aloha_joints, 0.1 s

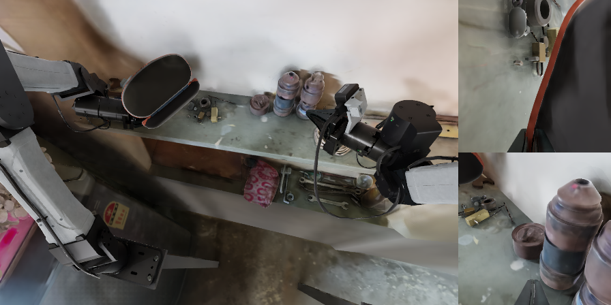R joints 19 112 39 59 -39 -8, 388 -64 100, 51 84 -19, 85 -52 -1, 0. L joints 27 124 75 -60 61 32, 357 329 49, 27 -85 -46, -6 -49 87, 5. Camera 54 -3 554, 41 20 -89, 23 -97 -11
[0.479, 2.162, 1.318, -1.047, 1.070, 0.564, 0.05, 0.338, 1.957, 0.682, 1.032, -0.678, -0.147, 0.00]

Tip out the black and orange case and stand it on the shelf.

[0.477, 2.160, 1.326, -1.054, 1.064, 0.569, 0.00, 0.338, 1.957, 0.682, 1.032, -0.678, -0.147, 0.00]
